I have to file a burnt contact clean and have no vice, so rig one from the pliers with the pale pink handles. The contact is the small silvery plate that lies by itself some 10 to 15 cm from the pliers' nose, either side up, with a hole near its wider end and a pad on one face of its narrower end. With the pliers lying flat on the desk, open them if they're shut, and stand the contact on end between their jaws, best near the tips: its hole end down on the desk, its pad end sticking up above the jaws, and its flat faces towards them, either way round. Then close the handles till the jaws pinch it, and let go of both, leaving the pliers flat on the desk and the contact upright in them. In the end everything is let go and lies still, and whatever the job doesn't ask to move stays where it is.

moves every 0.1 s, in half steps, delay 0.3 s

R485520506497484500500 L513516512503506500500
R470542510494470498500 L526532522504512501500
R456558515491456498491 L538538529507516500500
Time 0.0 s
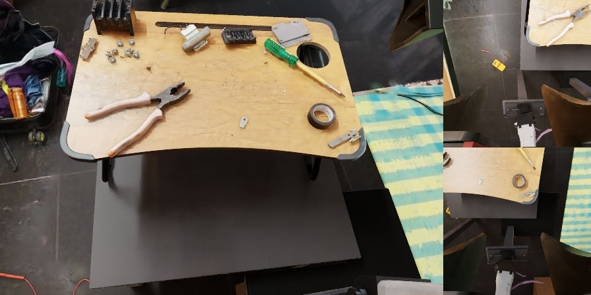C562 R562555317495588547599499513087 L426555298495588547599499513087

R449560514491448498491 L545530526512516501500
R449560514491444498490 L545526526514516501500
R449562514491444498495 L545526526514516501500
R449562514492444497493 L545528526513516500500
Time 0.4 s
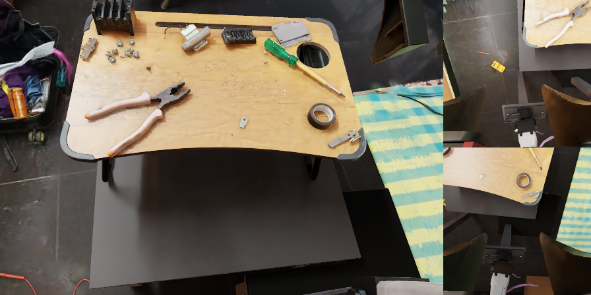C562 R558561318490590543597499525081 L430563302498589547600498507087

R449562514492442497495 L545530526511518498500
R448560513492442497492 L547530528511518498500
R450560513492442497495 L548528529511518498500
R450560513494444495493 L550528527512520497500
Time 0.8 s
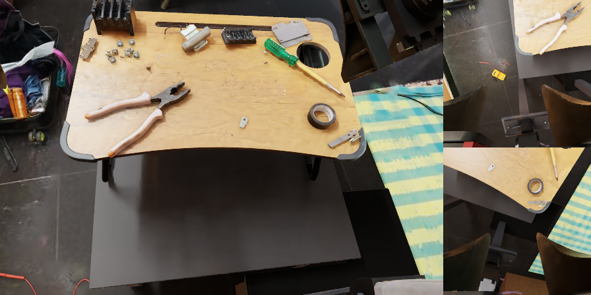C562 R551571320482592534587499550072 L436570307502586551600499498087

R452560511494444495495 L548528529512520497500
R453558510494444495492 L550530527512522497500
R454558511494444495495 L550528530512524497500
R456558509496442495493 L548532529512524497500
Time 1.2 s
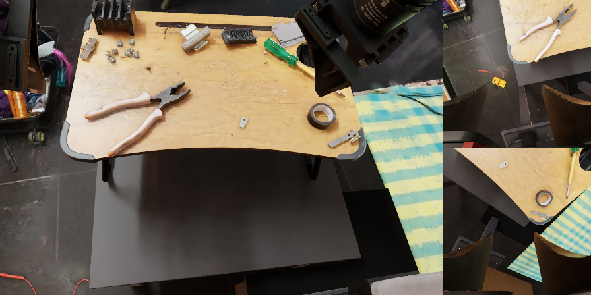C562 R544581322477594523570500571063 L442578313506584554599499489087

R456558509496442495495 L550534530511524496500
R458556506498442493492 L550542530508526496500
R458554506498444493495 L552546531508526496500
R461554506496444492493 L552548531508528496500
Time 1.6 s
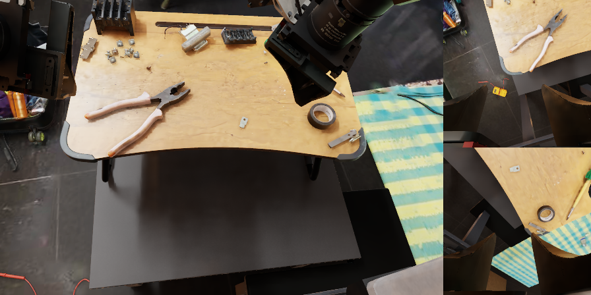C562 R538589324476596514552500586056 L448583317511581558598500481087

R465554506496444492495 L551548528506528495500
R468554506499444492492 L551546528506530495500
R470550507502444491495 L551546528508530496500
R472548504501444488492 L552546527509532494500
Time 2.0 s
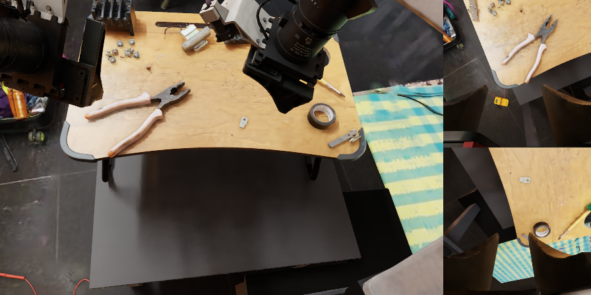C562 R532598325477597504523501597046 L455592324520577561595500469087

R475550504501442488495 L551544526509532494500
R479550504501442488494 L549544524508532493500
R482548504501444488500 L549542522508534493500
R482546504504444488500 L546540519509534492500
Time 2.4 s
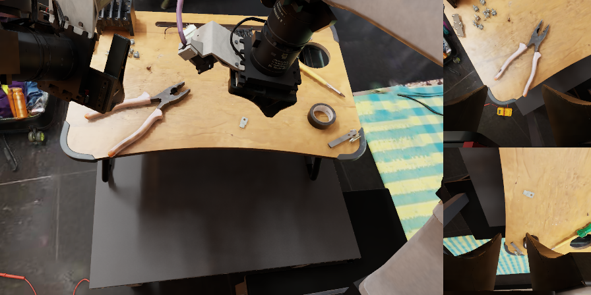C562 R527605326481598498497501600037 L461600329529574561591500458087

R483544502504442488500 L545538516509534492500
R486542499504442488500 L544536515509534492500
R488542499504442488500 L542534514509534492500
R493530500503458492500 L532522507508526493500
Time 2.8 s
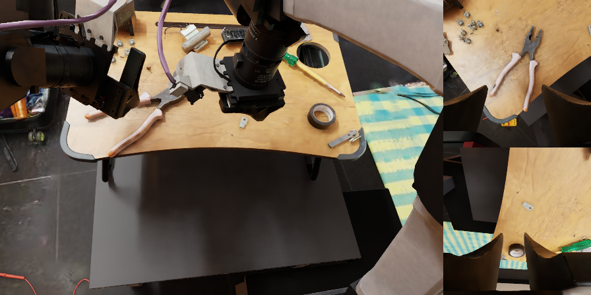C562 R523612326487599495470501596033 L466607333538570560585499447087

R496528499502460491500 L529518504506526492500
R496528499503460492500 L528516506508526493500
R495528496503462492500 L524514508508524493500
R496526495502462491500 L520512507508522493500
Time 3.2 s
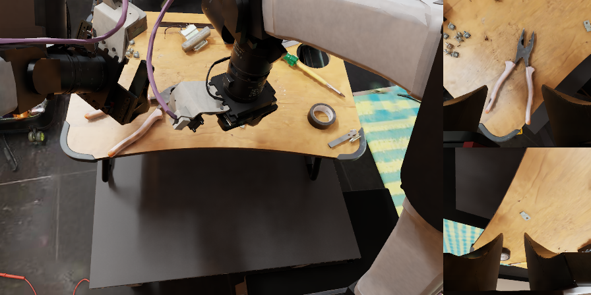C562 R522617326492600495448501586033 L470613336547567557577499437087

R497524498503464492500 L518508506509522492500
R497524498503462492500 L518510506509522492500
R498520496502472494500 L512506504508518493500
R501518496503468492500 L508508503506518492500
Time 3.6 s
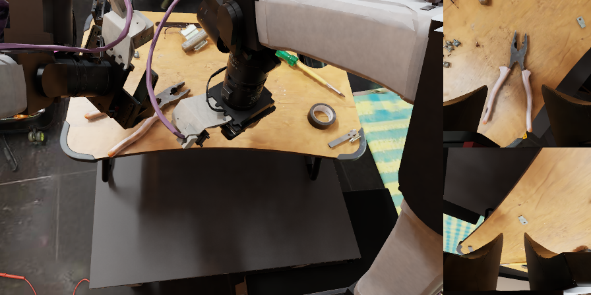C562 R521620326496600496435500576033 L473616336554565553571498430087

R501518496505462494500 L504510505507520490500
R501516496505464494500 L504510505507520490500
R500506497504472495500 L505502506508516493500
R497498500504482498500 L506492509508512496500
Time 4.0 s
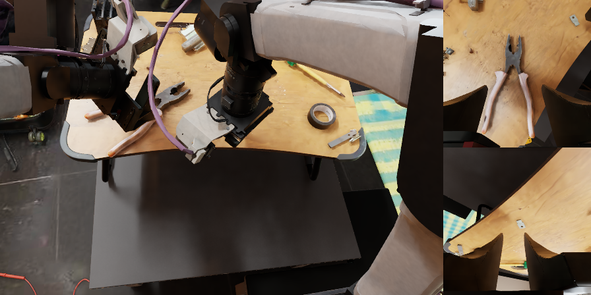C562 R521623326498600497425501566033 L475618336560563550565498424087

R496494499504490498500 L504488511508508496500
R496494499503492500500 L503488510508506496500
R496494499503494500500 L502488511505504496500
R496494499503494500500 L502490511505504496500
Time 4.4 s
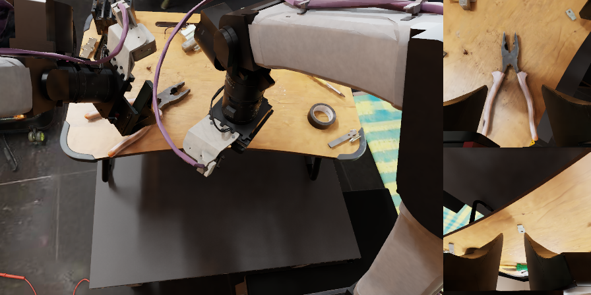C562 R522625326501600497418502557033 L475620336564561547561497421087

R497494500 L502490511505504496500
R497494500 L502490511505504496500
R496494499 L502490511505504496500
R496494499 L502490511505504496500
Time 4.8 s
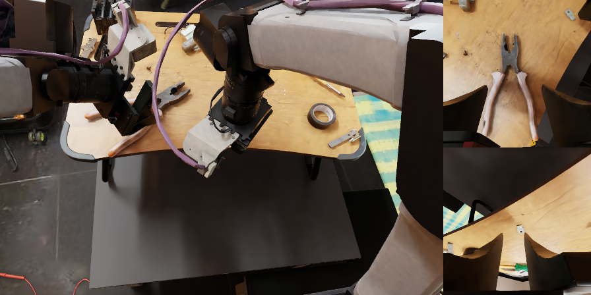C562 R521625326501600497417502556033 L475620336564561547560497420087

R496494499 L500490510505502496500
R497494498 L499488512505502496500
R496494499 L500488510
R498494499 L501490508
R500494500 L501490508
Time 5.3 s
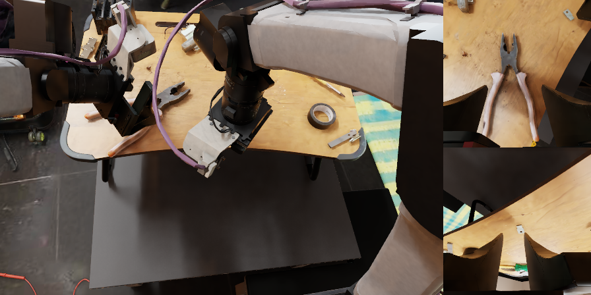C562 R521625326501600497417502556033 L475620336565560546559497420087

R498494499 L500490510
R498494499 L500492510
R498494499 L500492510
R500494500 L500492510
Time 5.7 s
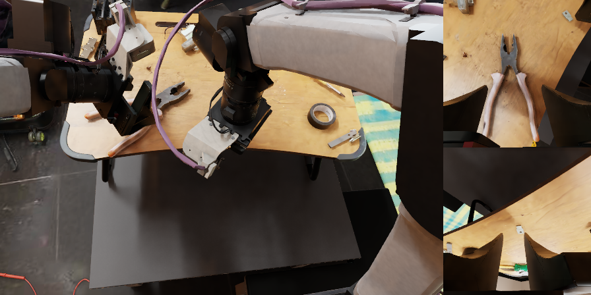C562 R521625326501600497417502555033 L475620336566559546559497419087

R500494500 L500490510
R498496499 L500490510
R498496499 L500490510
R498494499 L500490510
R499494502 L500490510
R499494502 L500490510
R499494502 L500494507
R499494502 L499496504
R499494502
R499494502
R498508506 L497512508503498502500
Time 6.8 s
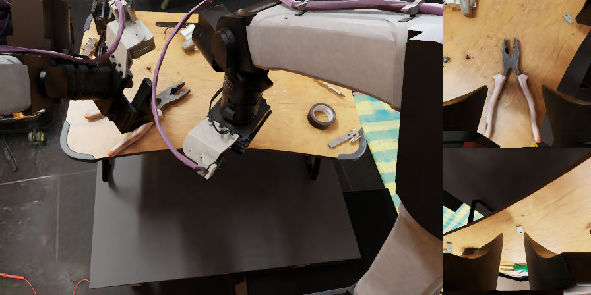C562 R521625326501600497416503555033 L475619337566559546559498419087

R497520510503498502500 L495524514
R500528510 L493534512500496503500
R505528504 L492532504
R506530502 L493526500
R506534502495500496500 L494522498
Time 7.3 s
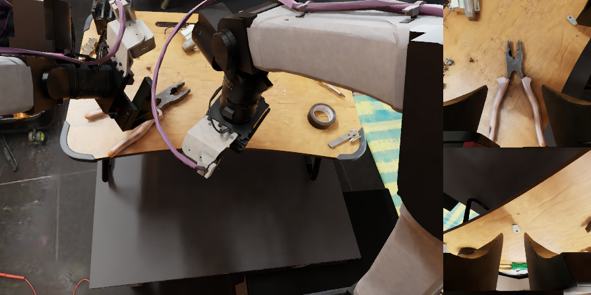C562 R520625327499600501416499554033 L475620339566557548559500419087

R507540500494502495500 L494528495
R507540498492502494500 L494530491
R508540499494502495500 L494532485496496502500
R507538500492502497500 L493534482495496504500
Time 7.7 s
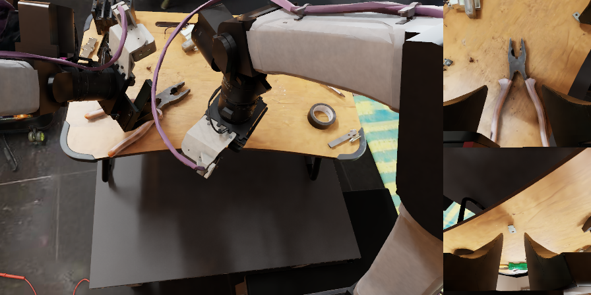C562 R519626329498600503415497553033 L475622340566557549559501419087

R508534499492502497500 L494536475492496504500
R508532496492502497500 L494536475490496503500
R507526498494502495500 L494530478490496503500
R508524496494502495500 L493528480490496503500
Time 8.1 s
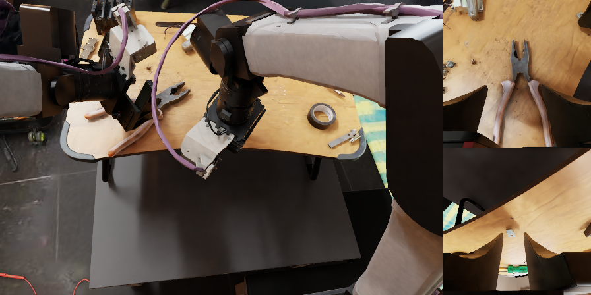C562 R519629329498600502415497553033 L475623341566555550559503419087

R509524494494502495500 L493526480490496503500
R508522496492502497500 L493526480490496503500
R508524496492502497500 L494526478490496503500
R508522496492502497500 L496526479490496503500
R508522496494502495500 L496526479490496503500
R508522496494502495500 L496526479490496503500
R508522496494502495500 L494526478490496503500
R510522497492502497500 L494526481490496503500
R508522496492502497500 L495522484493496502500
R507518498 L495520484493496502500
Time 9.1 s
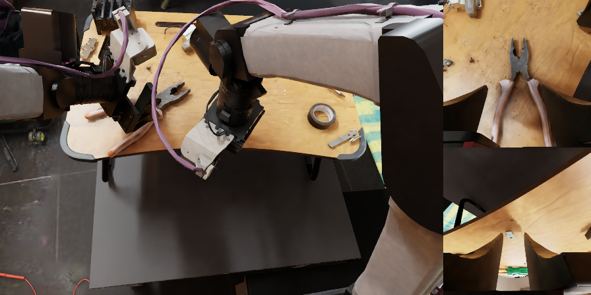C562 R519630330499600502415498553033 L475624341566556550559502419087

R503512500 L495518484493496502500
R504512498 L495516486495498504500
R504512498 L495516486495498504500
R506512499 L495516486495498504500
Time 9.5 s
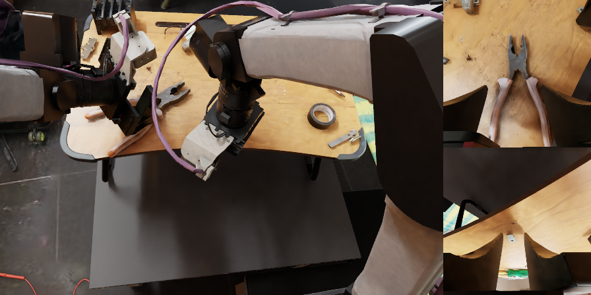C562 R519631329499600501415499553033 L475625340566556550559502419087

R506512499 L495516486493496502500
R504512498 L495516486493496502500
R504512498 L495516486493496502500
R504512498 L495516486496498502500
R506512499 L495514486496498502500
R506512499 L497512490
R503510500 L498508493
R503506500 L498508493
R504506501 L498508493
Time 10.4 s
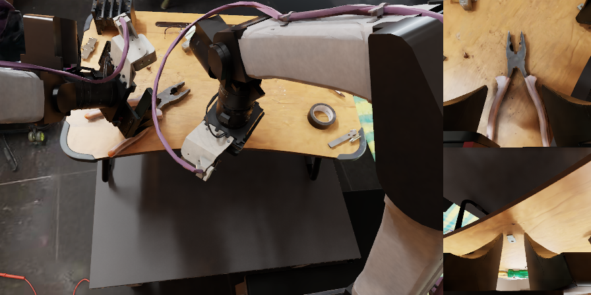C562 R519631329500600501415499553033 L475626339566557549559501419087

R506508502 L496512489
R510510503 L495518486496498502500
R512510501 L495516486
R513512500498502499495 L496510492
R511514498498502499495 L496508495
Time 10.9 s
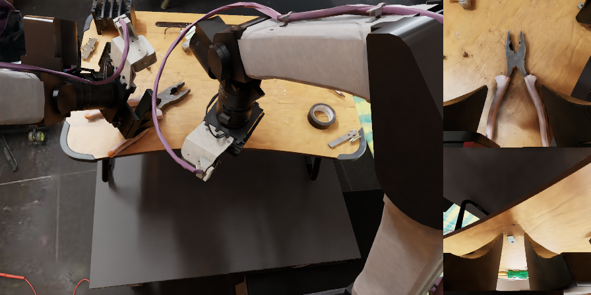C562 R519632329500600501415500553033 L475627339566557549559501420087

R510512500498502499490 L497504498
R508510499498502499492 L498502499
R508510499497502498475
R510510497497504498479
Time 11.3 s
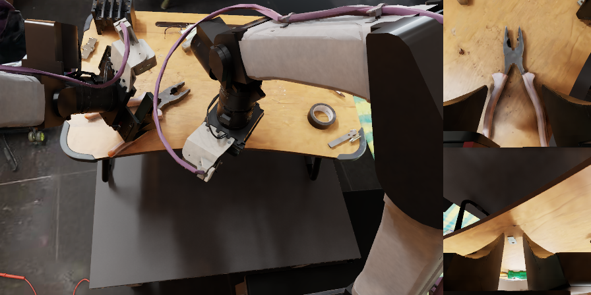C562 R519632329500600501415499552027 L474628338565558549560500420087

R510510497497504498491
R508510499496504499491
R508510499496504499491
R508510499
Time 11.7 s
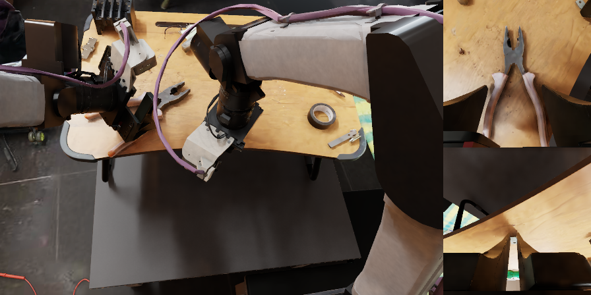C562 R519632329499600501415499552010 L474628338565558549560500420087

R507510500
R508510499
R508510499
R510510500
R510510500
R510510500
R510510500
R508510499
R508510499
R507510500
R507486500490508503491
R506462502481512508491
R496452509476520519491
R476448522477526530491
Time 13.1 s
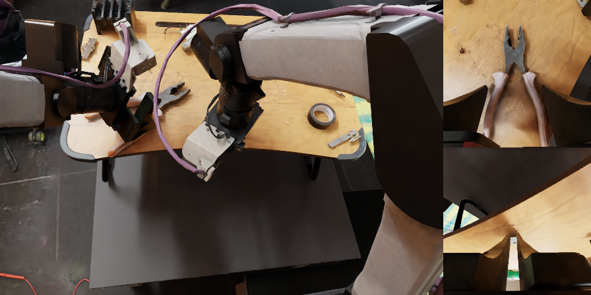C562 R520632329500600500415500552010 L474628338565559549560500420087

R468456519476532535491
R466460515472534537491
R464460515474536538491
R461460518474538538491
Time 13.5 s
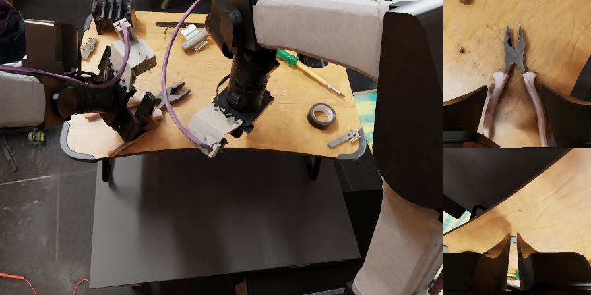C562 R522626330495599487420504560010 L474628338565559549560500420087

R458460519476540539491
R456460519477542540491
R454462521477542540491
R454460521477542540491
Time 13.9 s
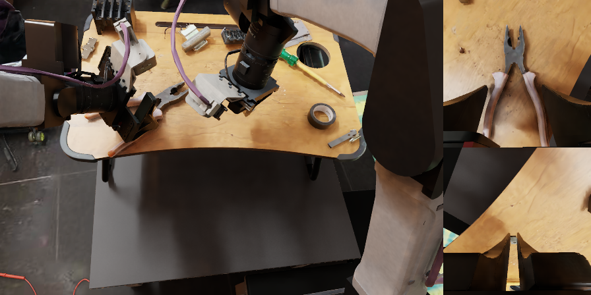C562 R520621332478594475431503573010 L474628338565559549560500420087

R450462523479542542491
R450462523480544543491
R449464524482544544491
R448464529482546544491
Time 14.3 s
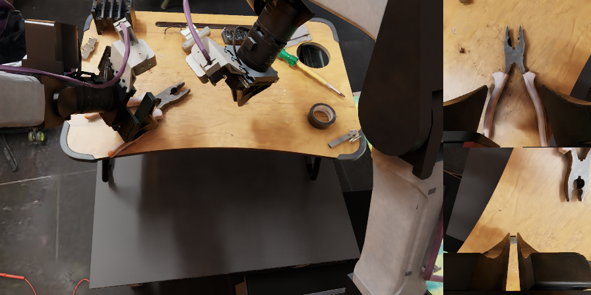C562 R517617335458586472447501584010 L474628338565559549560500420087

R449466524482546544491
R451470516479544542491
R454470505479544542491
R454460508480544543491
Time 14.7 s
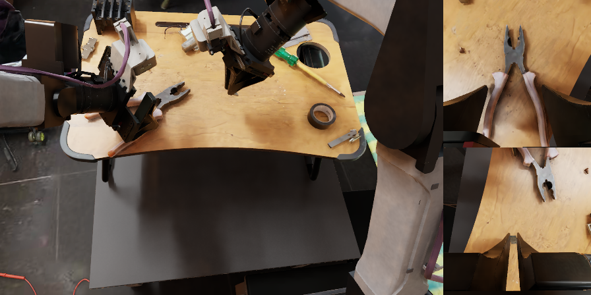C562 R511614341437575480465496594010 L474628338565559549560500420087

R456450505482546544491
R458444503482546544491
R462448497480544543491
R464456491477544540491
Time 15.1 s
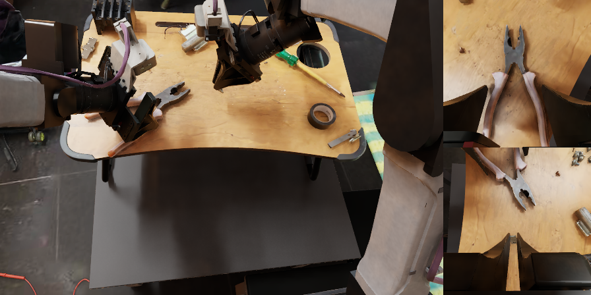C562 R505617347422562494487494599010 L474628338565559549560500420087

R468466486476542539491
R469472482474542538491
R470480483476542535491
R471486486478542533491
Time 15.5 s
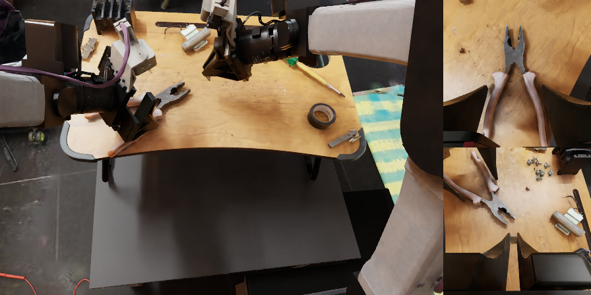C562 R500614352412544517512487598010 L474628338565559549560500420087

R473490490480544530491
R478492496484546528491
R485496496484536518491
R490506500487538518491
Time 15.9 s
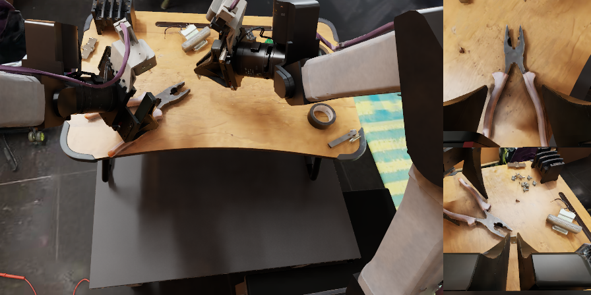C562 R497613353411528536535491593010 L474628338565559549560500420087

R492506504496542519491
R490512503498548519491
R496526499495550516491
R502522504496556515491
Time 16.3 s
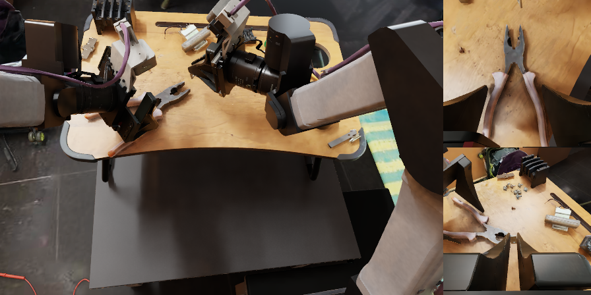C562 R494611353416518552552495585010 L474628338565559549560500420087

R507516508498558513491
R508510509496544509491
R513506510497530508491
R511498508498518506491
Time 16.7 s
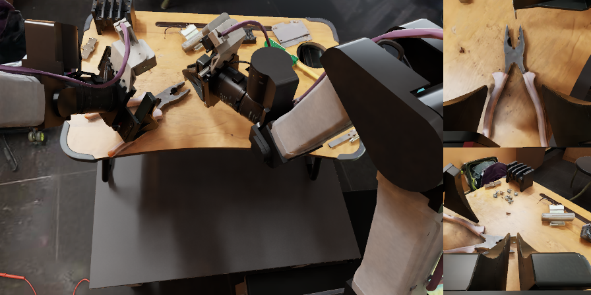C562 R492614352429510570570497571010 L474628338565559549560500420087

R503498502499508504491
hold
R494498495
R494498495
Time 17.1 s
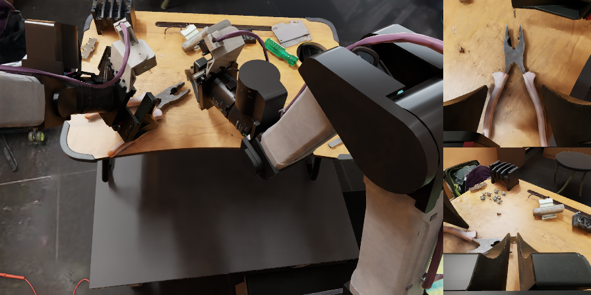C562 R494615354440509580580498560010 L474628338565559549560500420087

R494498495
R494498495
R494498495
R494498495
R494498495
R494500495
R495500496
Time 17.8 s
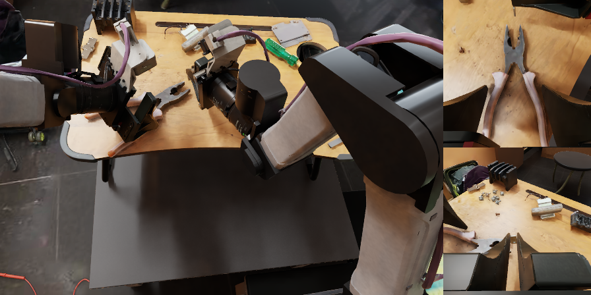C562 R494615354441509580580498559010 L474628338565559549560500420087

R497500498
R497500498
R497500498
hold
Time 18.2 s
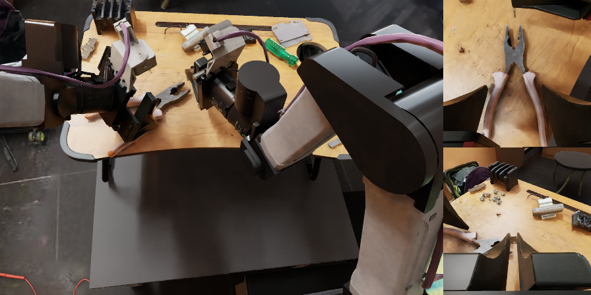C562 R494615353441509580580499560010 L474628338565559549560500420087

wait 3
R496514499500498503491
R493526500
R494530498499498502491
R494524498
R494512501
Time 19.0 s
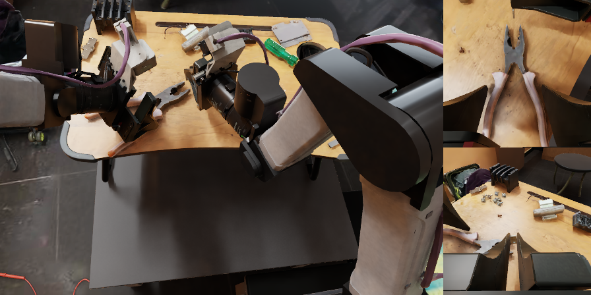C562 R494615353441507580580500560010 L474628338565559549560500420087

R496516502
R498510503
R496506505
R496504505
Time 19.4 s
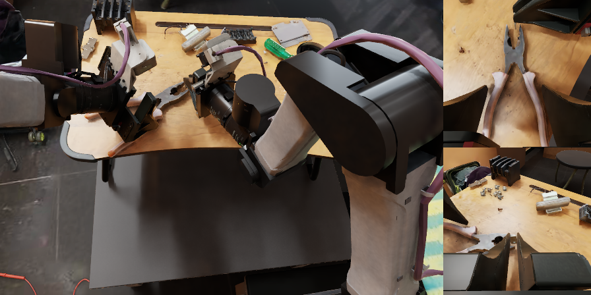C562 R493620352440508580580501560010 L474628338565559549560500420087

R495506506
R495506506
R495508506
R495508506
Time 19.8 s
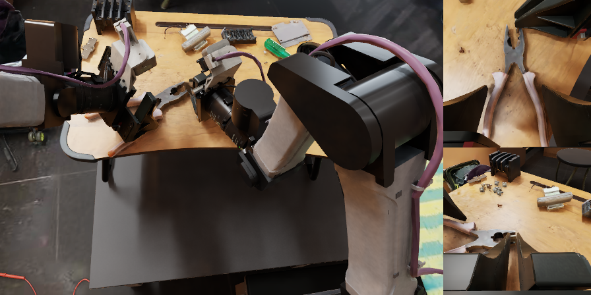C562 R493623352440508580580501560010 L474628338565559549560500420087

R495508506
R495508506
R495508506
R498508503
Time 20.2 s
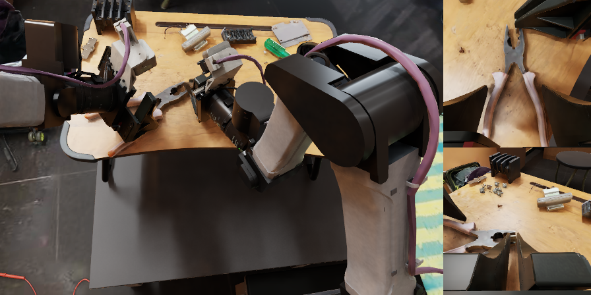C562 R493623352440506580580500560010 L474628338565559549560500420087

R498508503
R498508503
R498506503
R498506503
R498506503
R498506503
R498506503
R498506503
R499506502
R500506500
